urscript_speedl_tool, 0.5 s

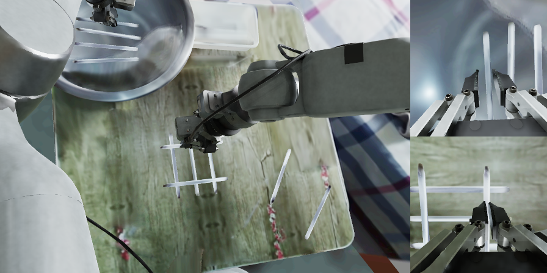R 160 828 232, -26 97 -4, -16 0 99, 7. L -13 831 528, 25 95 19, 2 19 -98, 19. Camera 848, 24 93 29, 97 -25 0

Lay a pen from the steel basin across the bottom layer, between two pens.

speedl(in_tool([0.002, 0.000, -0.004, 0.00, 0.00, 0.00]), a=5) # right
rq_move(190) # right
speedl(in_tool([0.000, 0.000, 0.001, 0.00, 0.00, 0.01]), a=5) # left
rq_move(255) # left
